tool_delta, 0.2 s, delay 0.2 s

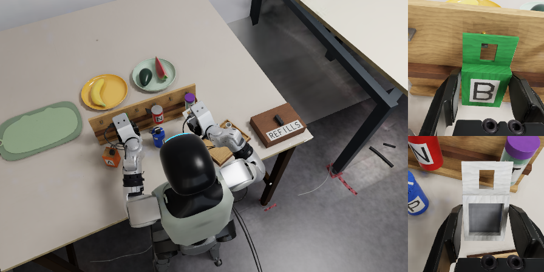R -33 984 694, -51 46 72, 79 -8 61, 45. L -294 1001 686, -39 33 86, 91 -1 42, 46. Camera 1104, 0 84 54, 100 -1 0

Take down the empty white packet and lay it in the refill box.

R439522458520447487455 L498498500501499500454
